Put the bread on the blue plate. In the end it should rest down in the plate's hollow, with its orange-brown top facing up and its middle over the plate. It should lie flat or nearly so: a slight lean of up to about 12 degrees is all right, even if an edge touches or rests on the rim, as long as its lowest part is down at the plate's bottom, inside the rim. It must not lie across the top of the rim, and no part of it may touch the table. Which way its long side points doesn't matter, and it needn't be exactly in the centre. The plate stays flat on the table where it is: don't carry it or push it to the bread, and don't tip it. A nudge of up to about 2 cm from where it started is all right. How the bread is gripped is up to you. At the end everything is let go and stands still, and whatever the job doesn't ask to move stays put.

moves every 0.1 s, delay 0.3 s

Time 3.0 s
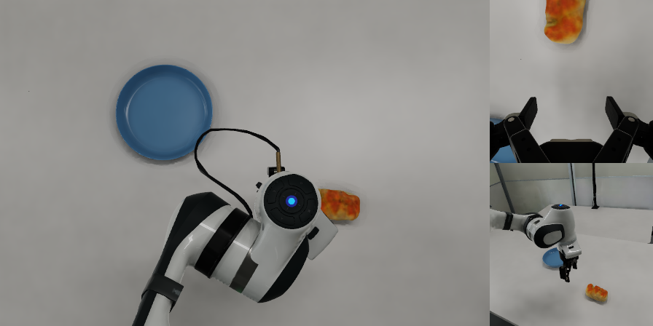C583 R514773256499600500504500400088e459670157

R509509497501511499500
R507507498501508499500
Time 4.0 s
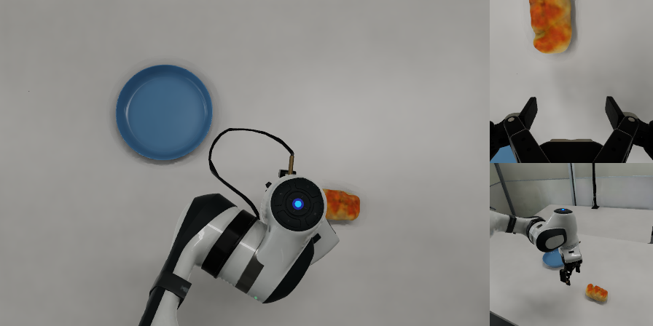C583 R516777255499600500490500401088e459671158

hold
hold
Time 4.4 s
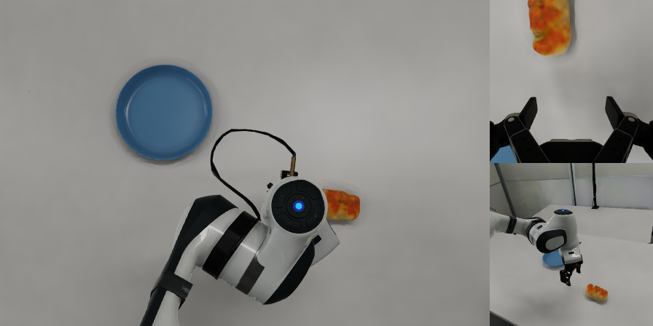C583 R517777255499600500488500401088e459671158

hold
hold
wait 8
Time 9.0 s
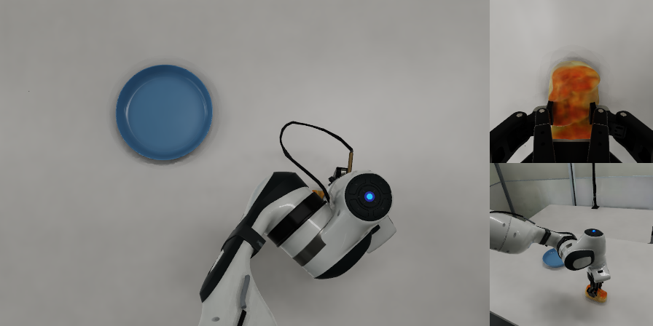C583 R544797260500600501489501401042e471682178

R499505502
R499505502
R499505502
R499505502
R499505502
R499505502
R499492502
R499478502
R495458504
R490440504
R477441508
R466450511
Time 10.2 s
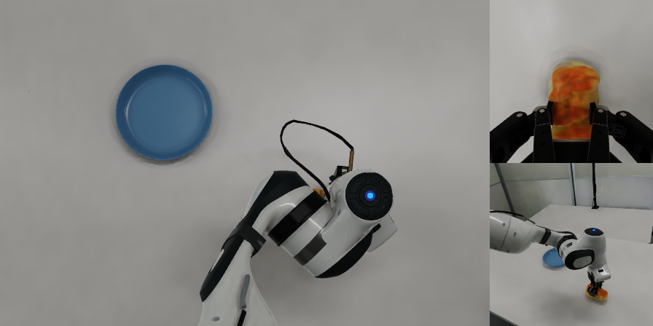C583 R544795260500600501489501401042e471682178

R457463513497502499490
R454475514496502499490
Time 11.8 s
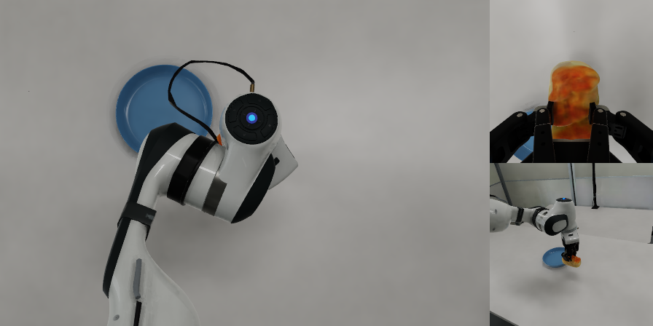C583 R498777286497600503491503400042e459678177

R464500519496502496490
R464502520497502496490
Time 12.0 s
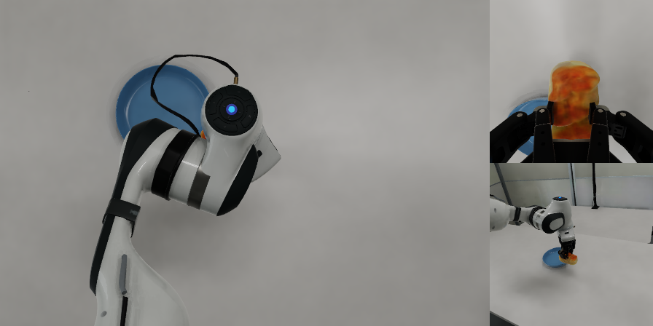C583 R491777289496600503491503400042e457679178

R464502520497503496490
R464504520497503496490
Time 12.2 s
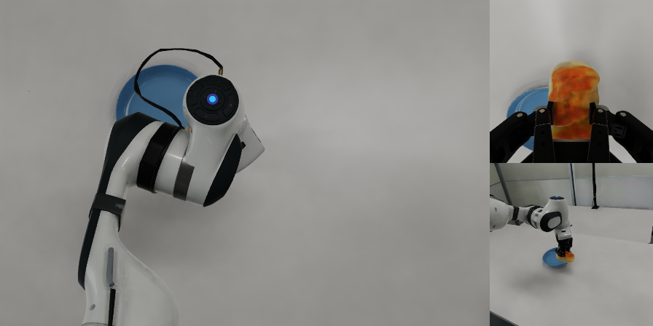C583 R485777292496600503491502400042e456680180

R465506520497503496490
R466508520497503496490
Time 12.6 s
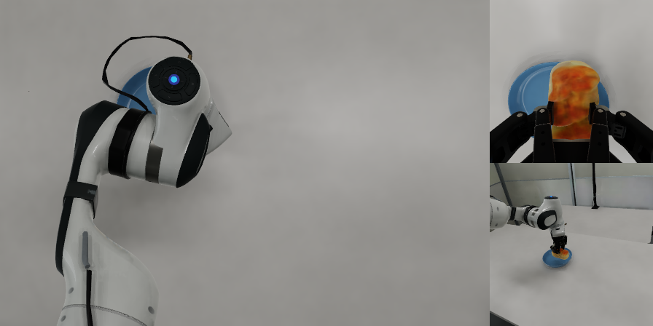C583 R472780299496600502491502400042e453682184

R482512513498502496490
R491506509498503496490
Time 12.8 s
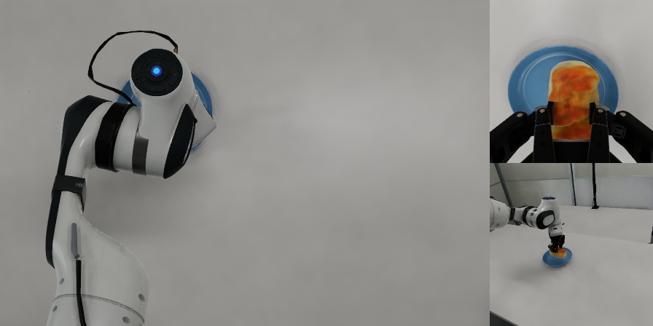C583 R466782302496600502491502400042e451684187

R497506506499503496490
R500505504499503496490
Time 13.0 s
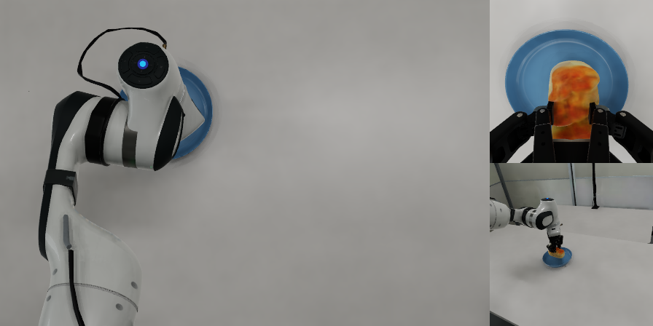C583 R461785304496600501491501400042e450686190

R500506503500502496490
R500505504500502496490
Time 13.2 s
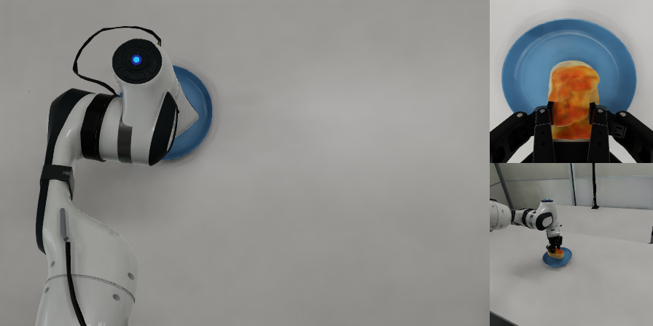C583 R459788306496600500491500400042e450688191

R500505503500502496490
R500504502500502496490
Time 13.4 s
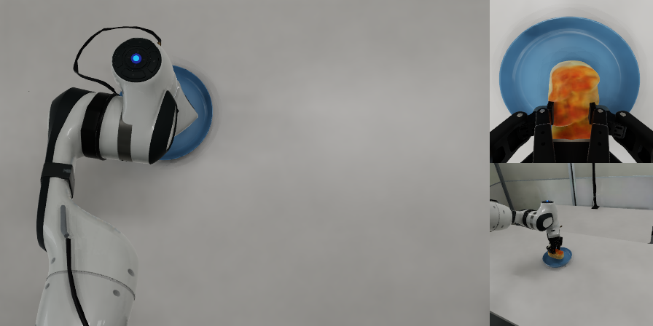C583 R459790306496600500491499400042e449689192

R501504502501502496490
R501503502501502496490
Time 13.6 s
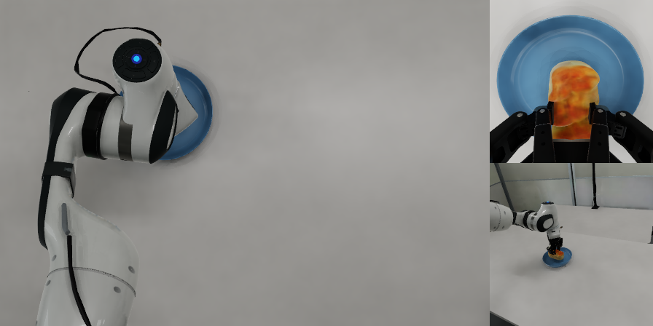C583 R459791306496600499491499400041e449689193

R501502501500502496490
R500500500500502497490
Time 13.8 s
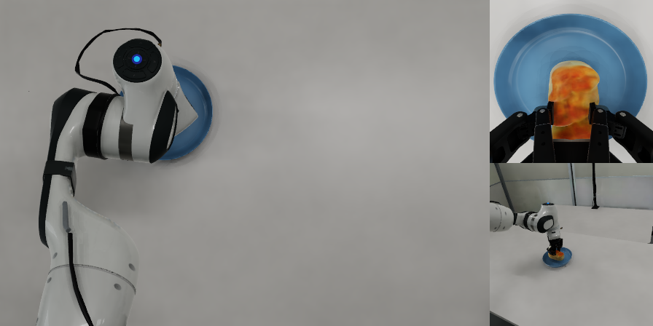C583 R459793306496600499491499400041e449690194

R500497499500502497490
R500496499500502497490
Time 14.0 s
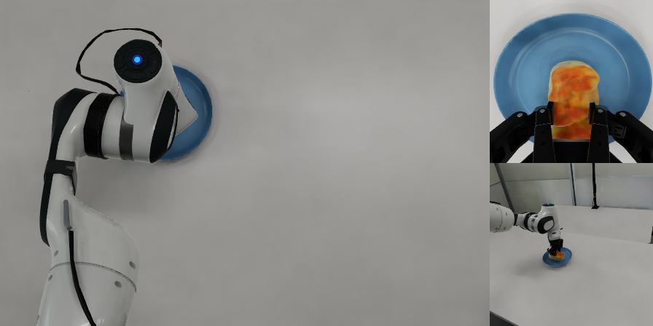C583 R459794307497600500491499400041e449690194

R500496499500502497490
R500496499500502497490
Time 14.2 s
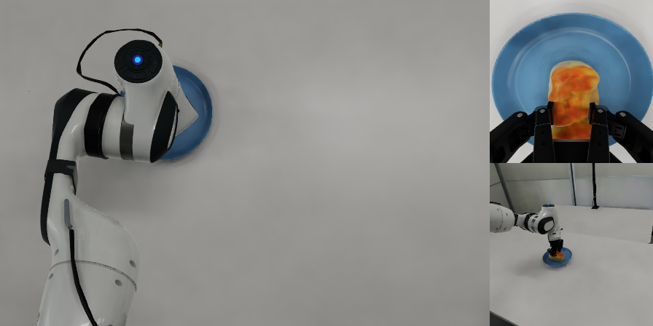C583 R459795307497600500491499400041e449691194

R501496499500502497490
R501496499500502497490
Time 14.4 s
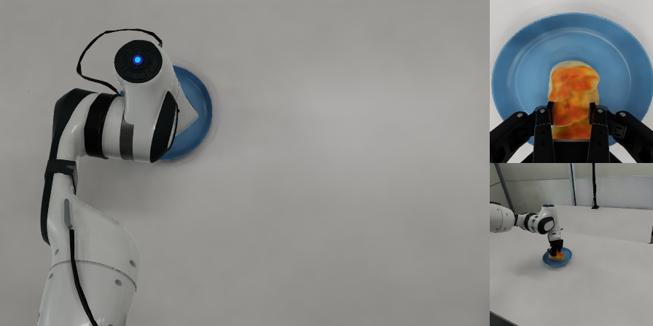C583 R459795307497600500491499400041e449691194

R501496499
R501496499
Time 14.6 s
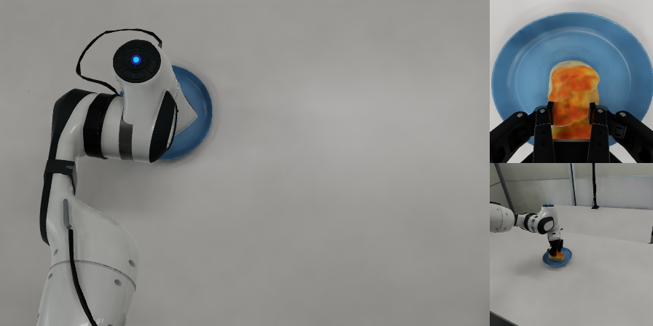C583 R459795307497600499490499401041e449691194

R502496499
R502497499
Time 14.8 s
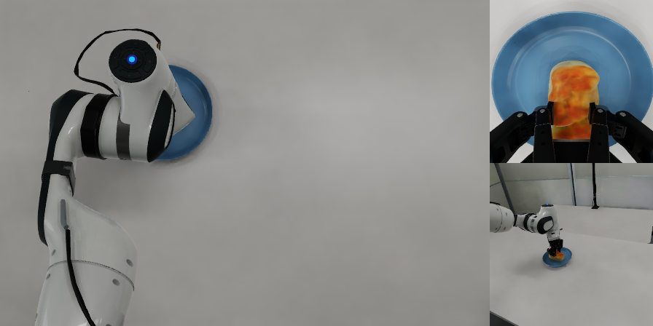C583 R458795307499600499489499401041e449691194

R502498499
R502499498
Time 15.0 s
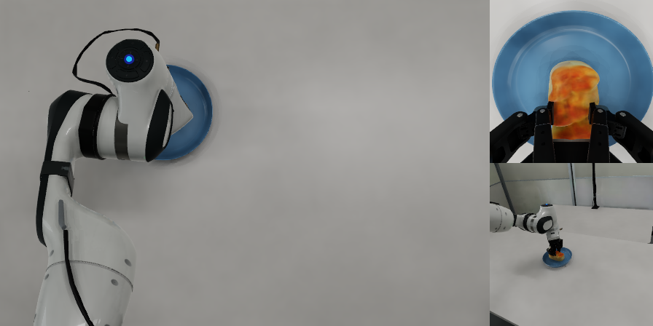C583 R458794307499600500488499401041e449691194

R501500498
R500501498
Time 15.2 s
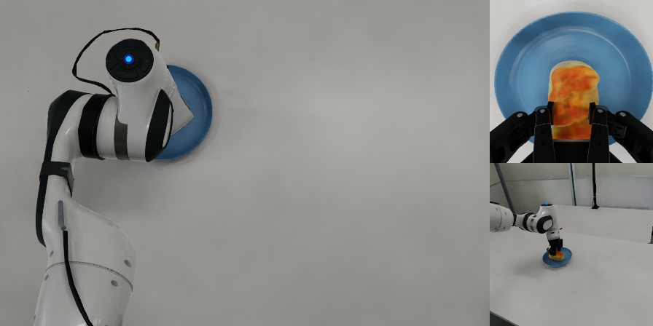C583 R458794307500600500488500401041e449690194

R499501498
R499501498
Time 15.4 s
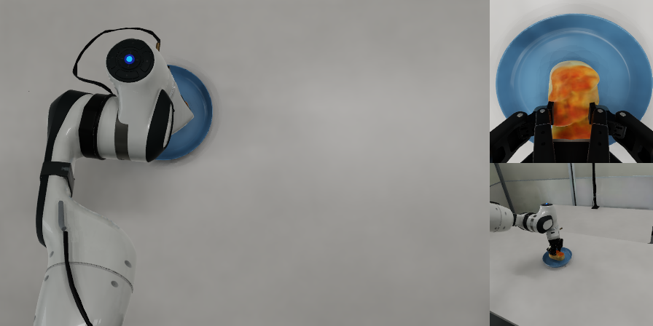C583 R459794307500600500488500401041e449690194

R499501498
R500501498
R500501498
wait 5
R500501499500499500540
R500503499500499500540
R500503500500499500540
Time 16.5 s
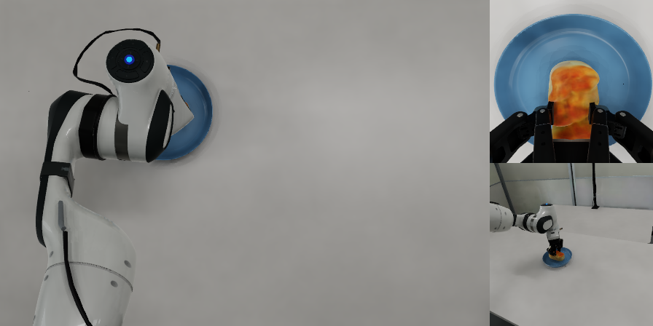C583 R459794307500600500488500401041e449690194

R500502500500499500538
R500486501501499500526
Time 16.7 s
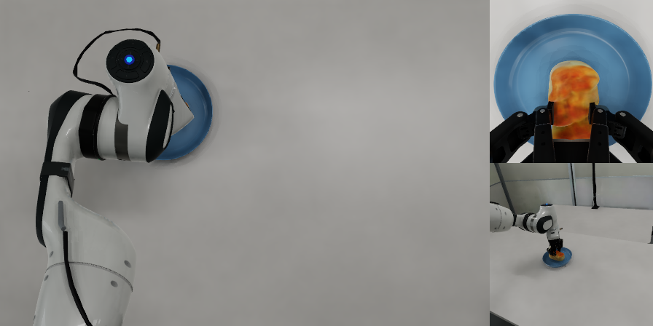C583 R459794307500600500488500401046e449690194

R500470501501499500514
R498449501
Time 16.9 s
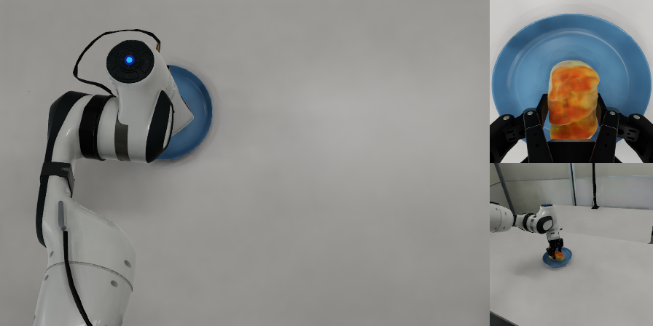C583 R459794306500600499488499401068e449690194

R497432502
R491425505
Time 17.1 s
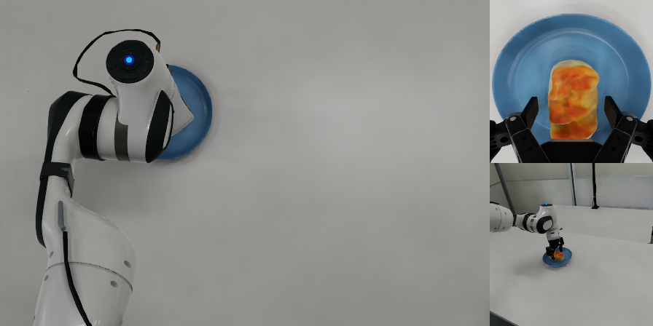C583 R459793306500600500488500401087e449690193

R486424508
R483437510
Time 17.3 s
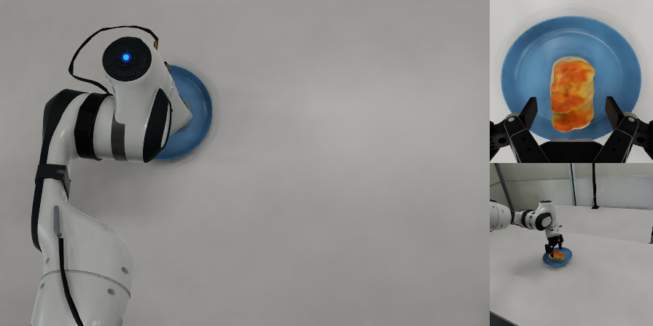C583 R458787306500600500488500401088e448688192

R481450512
R488473511
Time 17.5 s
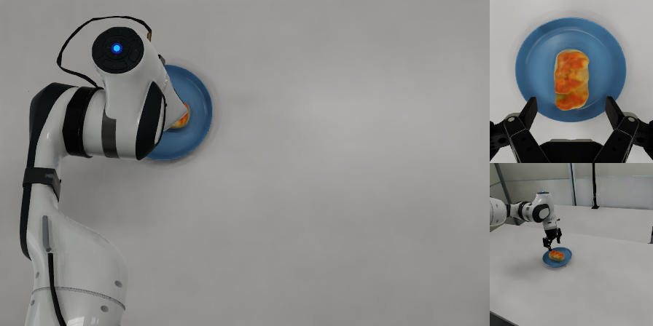C583 R457774306499600500489500401088e448686189

R494489510
R500500509
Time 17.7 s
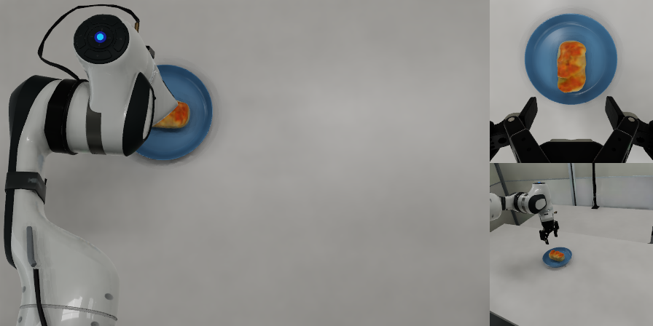C583 R454764306499600501490500401088e448685188

R502505509
R502505509
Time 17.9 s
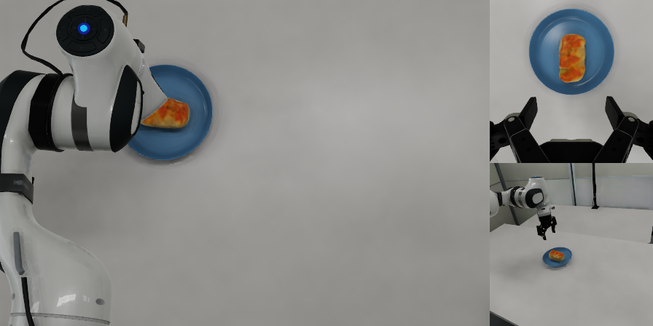C583 R451758307499600501490501401088e447685187

R502504510
R502503509
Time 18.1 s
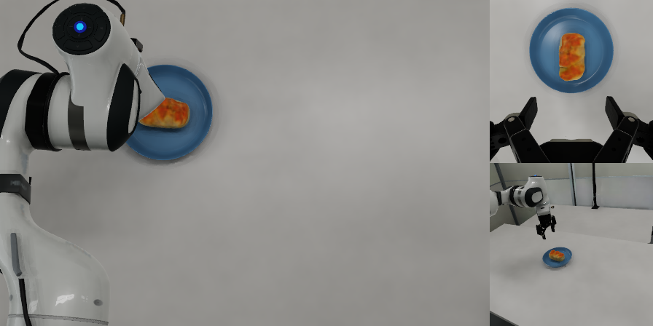C583 R451758307499600501490500401088e447685187

R502502507
R501500504
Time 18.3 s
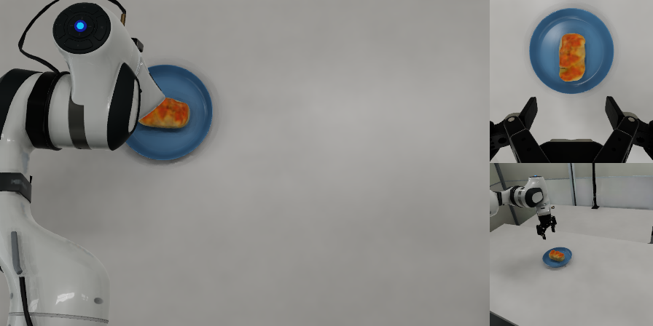C583 R451758307499600500490500401088e447685188

hold
R501498499
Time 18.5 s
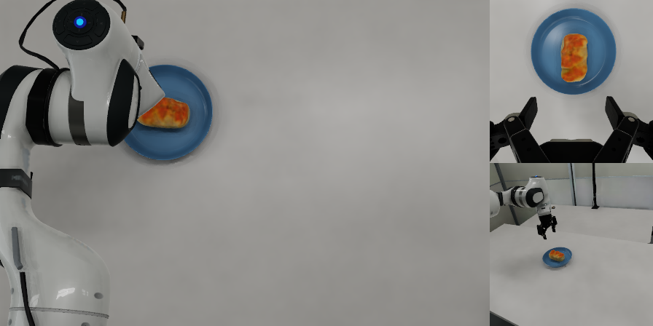C583 R451759308500600500489500401088e447686189

R500499498
R500499498
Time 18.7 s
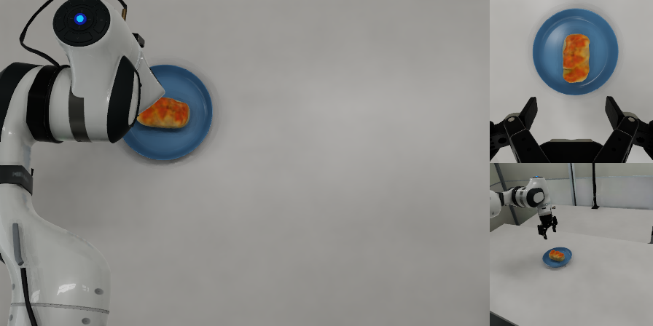C583 R451759309500600500489500401088e447687190

R499500498
R499500498
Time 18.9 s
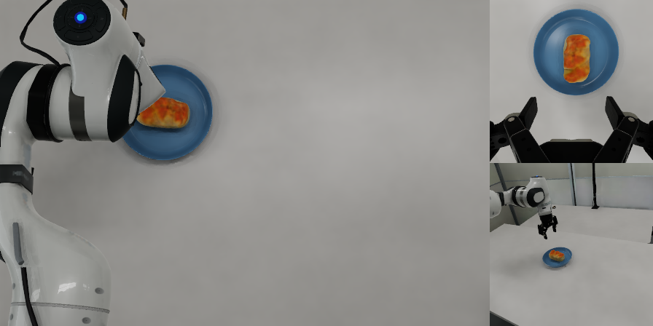C583 R452759310500600500489500401088e447687191

R499500498
R499500498
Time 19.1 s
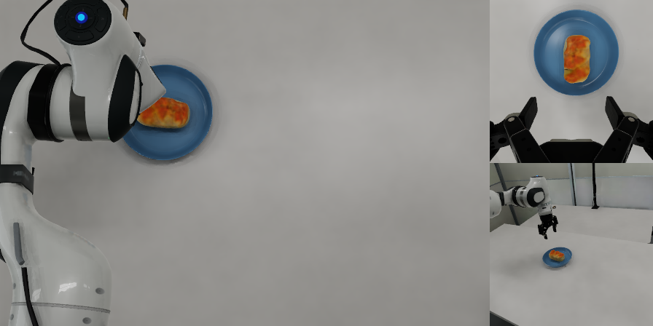C583 R452759310500600500489500401088e447687191

R499500498
R499500498
R499500498
R499500498
R499500498
R499500498
R500500498
R500500498
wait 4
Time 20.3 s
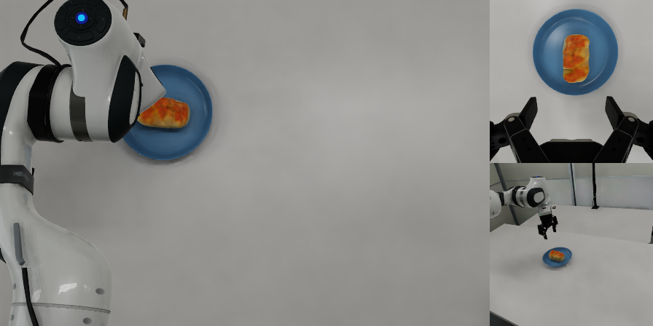C583 R452759309500600500489500401088e447687190

hold
hold
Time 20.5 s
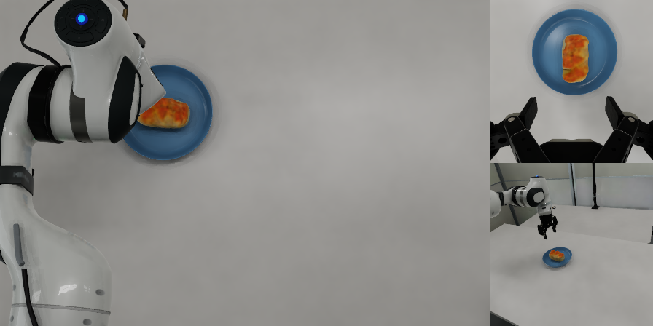C583 R452759309500600500489500401088e447687190

hold
hold
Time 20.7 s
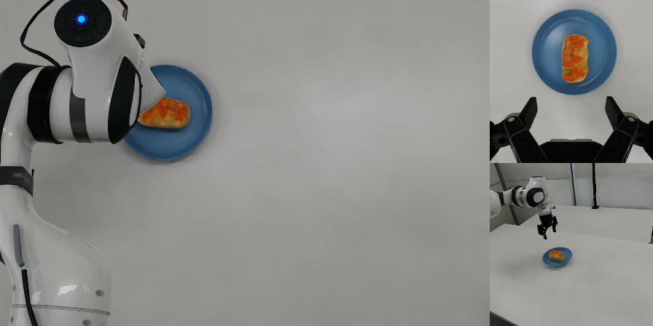C583 R452759309500600500489500401088e447687190

hold
hold
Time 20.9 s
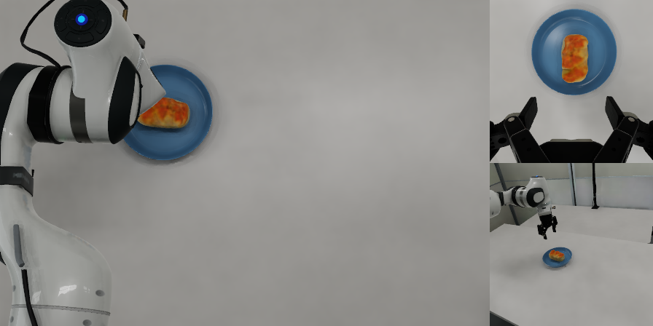C583 R452759309500600500489500401088e447687190

hold
hold
